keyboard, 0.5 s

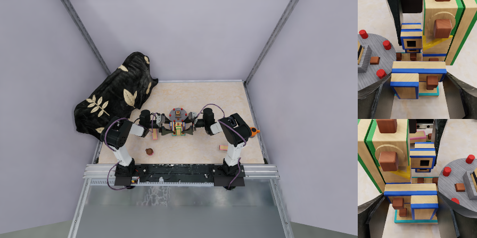R 7 896 426, -99 13 -3, -3 0 100, 63. L -67 896 428, 99 13 3, 3 1 -100, 63. Camera 979, -2 88 48, 100 2 0

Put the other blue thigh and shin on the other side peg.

R> x41 L> a1 f3 k1 q1 x40
